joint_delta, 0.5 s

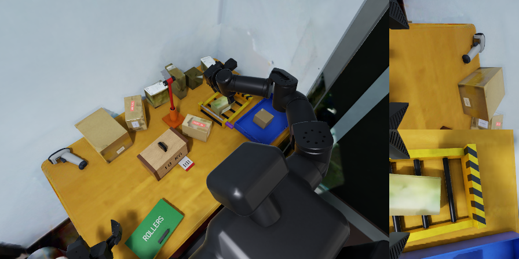R joints -72 -54 82 -72 -152 -27 -85, 518 -502 95, -3 -34 -94, -100 8 0, 108. L joints 29 17 38 -149 14 63 -37, 376 348 142, 79 -21 -58, -26 -97 -1, 108. Camera 21 188 1002, 41 -38 -83, -68 -73 0

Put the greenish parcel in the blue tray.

R513521502529495485515499
